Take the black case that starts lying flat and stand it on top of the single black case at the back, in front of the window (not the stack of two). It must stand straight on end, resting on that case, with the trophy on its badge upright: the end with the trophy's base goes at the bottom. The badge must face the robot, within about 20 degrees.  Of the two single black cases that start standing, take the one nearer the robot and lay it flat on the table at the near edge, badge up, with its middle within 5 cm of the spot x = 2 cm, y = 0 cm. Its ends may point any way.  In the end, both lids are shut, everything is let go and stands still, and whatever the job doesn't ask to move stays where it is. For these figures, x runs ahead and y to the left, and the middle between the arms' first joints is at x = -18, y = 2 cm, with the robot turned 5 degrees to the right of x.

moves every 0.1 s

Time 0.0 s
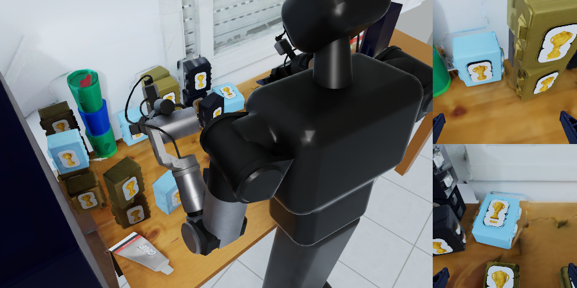C547 R546692513447556563577502564104e609689427 L453695459470557577593498538103e498691361

R493500497498498500500
R485500494496495500500
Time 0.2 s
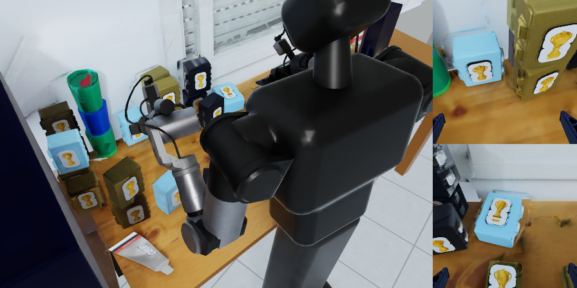C547 R544692512445557561576503565104e609689429 L453695459470557577593498538103e498691361

R469500484491489498500e501491535
R458502476487485496500e496485549
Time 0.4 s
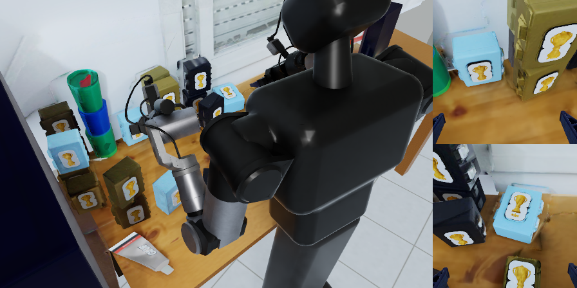C547 R537692507441563551570508571104e607687437 L453695459470557577593498538103e498691361

R454499466484483492500
R455498458481483488500
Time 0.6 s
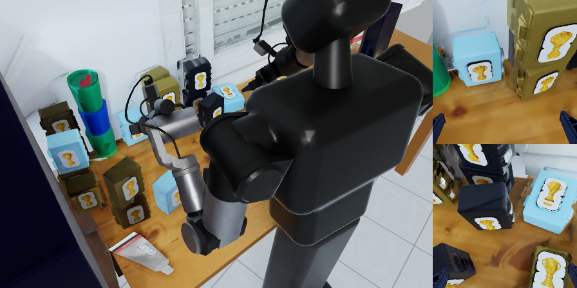C547 R528693499441573535562513578104e603682447 L453695459470557577593498538103e498691361

R457491453481487485500e478452571
R462489449480491483500e488433579
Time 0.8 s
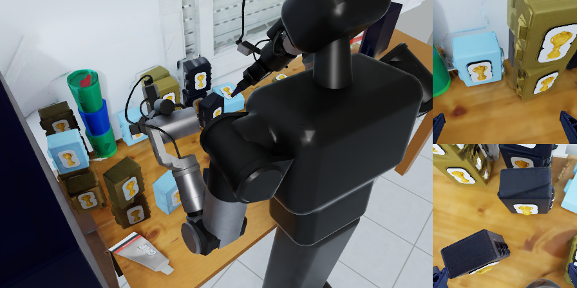C547 R519691488446582517557520580104e597673460 L453695459470557577593498538103e498691361

R474489449484496476500e475417570
R477484449487501474500
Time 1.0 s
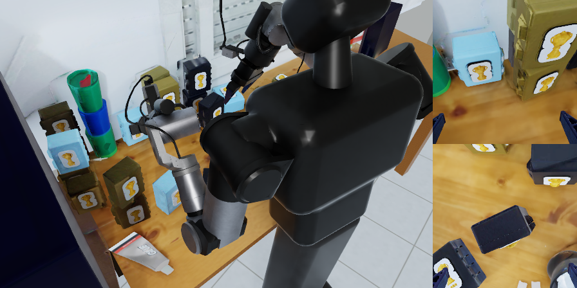C547 R514688476461592505559521578104e591656473 L453695459470557577593498538103e498691361

R487481454494505474500
R495479459499507475500
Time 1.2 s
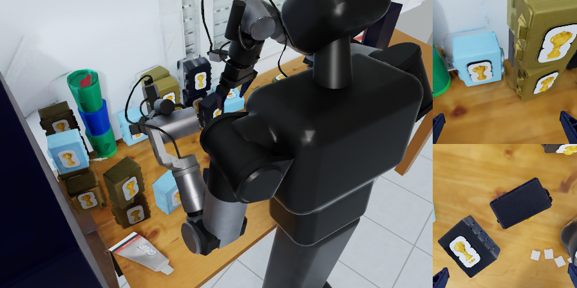C547 R511685466479598502566513574104e580641477 L453695459470557577593498538103e498691361

R501484475503505482500
R502489487504504488500e477460496
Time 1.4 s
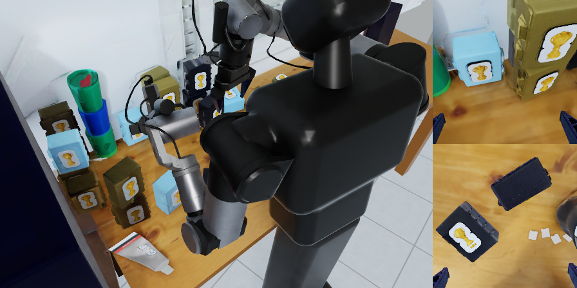C547 R512682461491599504569504572104e573631477 L453695459470557577593498538103e498691361

R502495495502503494500e490478498
R499497501
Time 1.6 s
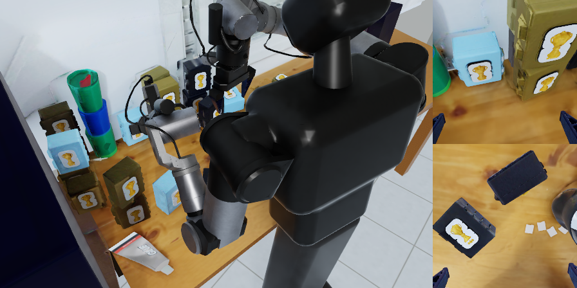C547 R512681461494600506570500571104e571627476 L453695459470557577593498538103e498691361

hold
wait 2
R504501506500499502500 L506503503499501497500
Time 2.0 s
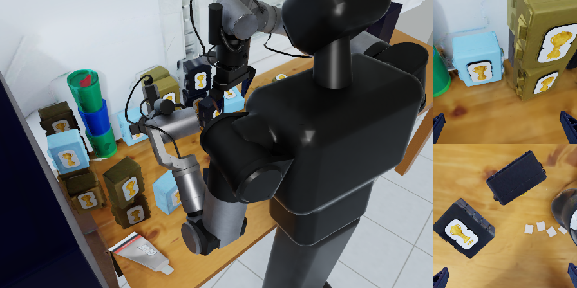C547 R512681461493600506570501571104e572627477 L453695459470557576593498538103e498691361

R508503511499498504500 L511507505497503495500
R519507523498497508500 L524517507492504488500e476494509
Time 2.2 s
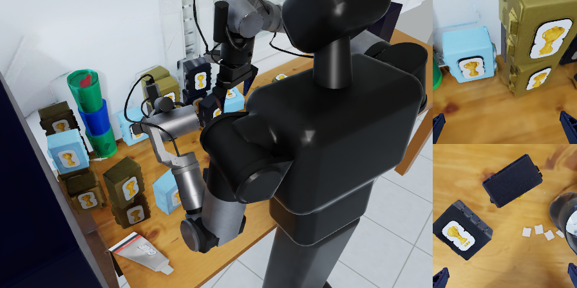C547 R515681464489599504569504572104e578628479 L457697460476561575593493536103e496690363

R528509532498496512500e565500522 L533525507487505483500e469492516
R538510539502496513500e580497518 L535528498481503482500
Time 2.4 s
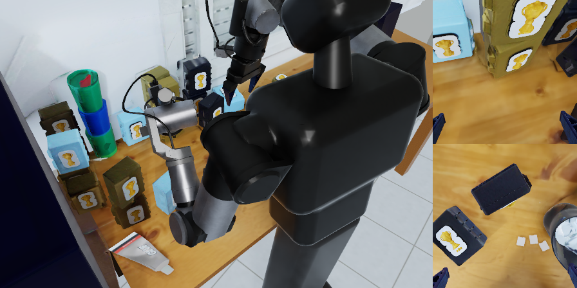C547 R521683472480598504566511574104e592628483 L464703460486572568593485535103e490688366

R542510539505496512500 L534528490477500482500
R544509537509495511500 L534522485477495483500e473486526
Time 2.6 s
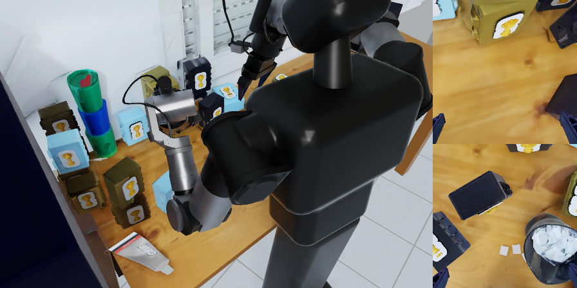C547 R529685481471595508563513577104e609628484 L471709457496584554589478540103e486686372

R545507537512495510500 L535517482476492484500e438469509
R544505532513494507500 L533512478476488487500
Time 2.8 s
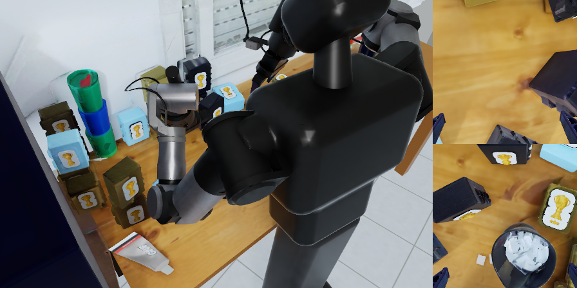C547 R538686489464592515559510580104e624627482 L479711454504592540583475550103e475680375

R542504529514495504500 L534508476477485489500
R529502518510496502500 L531504477481480492500e466466515
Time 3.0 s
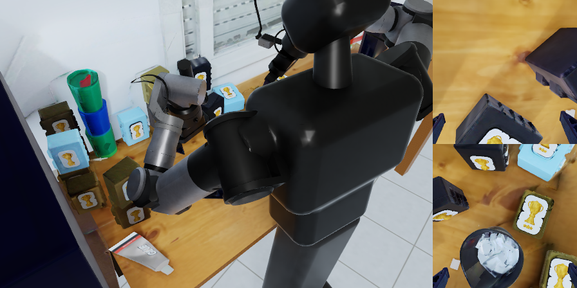C547 R546686494461589522556504583104e634625478 L487713449507596526573477565103e465672378

R519502509506497500500 L523501479485476495500e476472513
R508500504503498500500 L517502482489475498500
